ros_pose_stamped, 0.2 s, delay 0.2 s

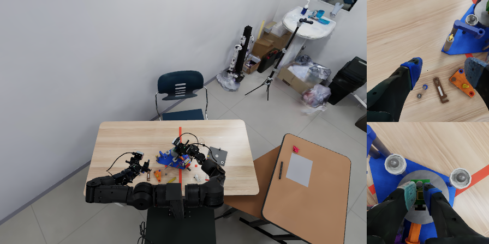R 379 32 112, 38 60 -71, 84 -54 0, 7. L 269 219 205, 72 -27 -64, -35 -94 0, 50. Camera -172 -30 1359, 53 0 -85, -1 -100 -1
right_pose: {position: {x: 0.3794, y: 0.0319, z: 0.1116}, orientation: {x: -0.811, y: -0.442, z: -0.336, w: 0.185}}
right_gripper: {position: 0.0074}
left_pose: {position: {x: 0.2688, y: 0.2191, z: 0.2051}, orientation: {x: 0.892, y: -0.162, z: 0.415, w: 0.077}}
left_gripper: {position: 0.0498}

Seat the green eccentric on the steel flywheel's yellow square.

right_pose: {position: {x: 0.3798, y: 0.0313, z: 0.1059}, orientation: {x: -0.814, y: -0.438, z: -0.334, w: 0.184}}
right_gripper: {position: 0.0000}
left_pose: {position: {x: 0.2690, y: 0.2190, z: 0.2053}, orientation: {x: 0.892, y: -0.162, z: 0.415, w: 0.077}}
left_gripper: {position: 0.0511}
